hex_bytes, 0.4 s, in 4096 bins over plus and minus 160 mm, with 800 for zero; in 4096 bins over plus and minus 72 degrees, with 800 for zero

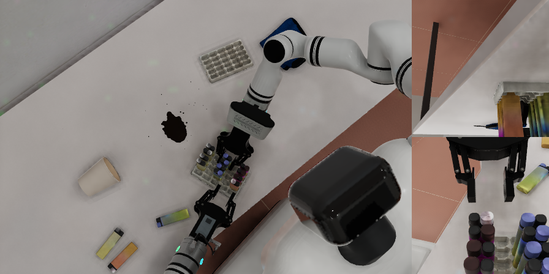R 51 1183 251, -33 76 -56, -86 0 51, 26. L 41 1125 161, 44 40 80, -88 0 48, 31. Camera 1203, 0 97 26, 100 0 0

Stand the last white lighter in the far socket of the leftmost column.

800800800800800800929913AE04C5805AFD84369D
